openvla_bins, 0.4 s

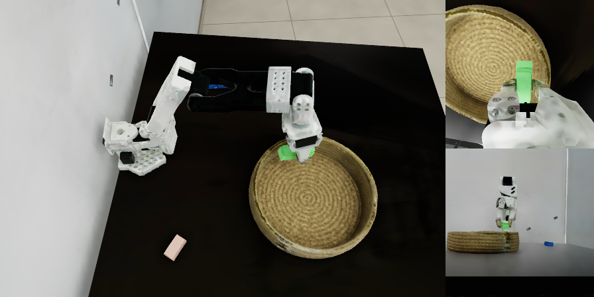R 127 8 514, 17 47 87, -18 -85 50, 18. Camera 540, -1 -46 -89

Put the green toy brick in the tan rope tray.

132 150 137 127 139 139 12
